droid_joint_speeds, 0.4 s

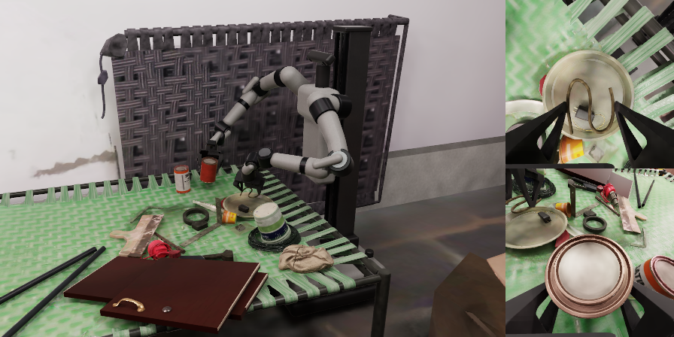R joints -42 69 -68 -89 36 -20 -37, 429 -222 121, 32 74 -60, 94 -32 11, 74. L joints -11 51 -36 -132 -25 7 -83, 316 33 103, -23 -40 -89, -78 62 -8, 76. Camera 917 1699 848, -32 -88 -34, -94 34 0

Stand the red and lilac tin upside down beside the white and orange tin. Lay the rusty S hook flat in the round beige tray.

[0.19, -0.03, 0.07, 0.16, 0.29, -0.04, -0.04, 0.36, -0.20, -0.27, -0.37, 0.35, -0.23, -0.43, -0.06, 0.27]
